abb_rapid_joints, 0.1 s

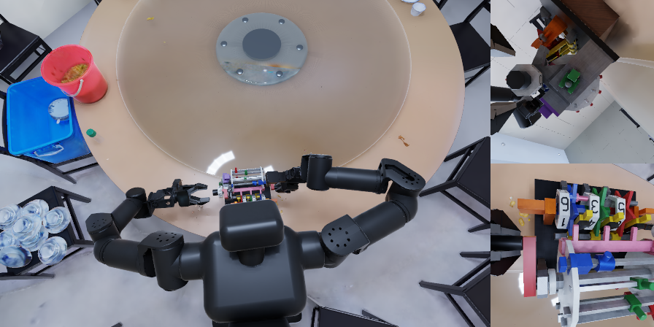R joints -77 -69 97 -142 -43 57 26, 271 -153 144, -1 35 -94, 100 0 -1, 17. L joints -34 66 -75 -77 169 78 -5, 264 171 180, 1 -100 0, 71 1 71, 55. Camera 10 4 1258, 33 -1 -94, -9 -100 -2
T_ROB_R: MoveAbsJ [-76.7,-68.9,97.4,-142.3,-42.8,56.9,26.1], vmax, fine, tool0;
T_ROB_R: g_MoveTo 17.1;
T_ROB_L: MoveAbsJ [-33.7,65.8,-75.3,-77.0,168.8,78.0,-4.6], vmax, fine, tool0;
T_ROB_L: g_MoveTo 55.3;

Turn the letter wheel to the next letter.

T_ROB_R: MoveAbsJ [-78.3,-69.2,96.0,-142.9,-43.9,57.5,27.3], vmax, fine, tool0;
T_ROB_R: g_MoveTo 0.0;
T_ROB_L: g_MoveTo 56.6;
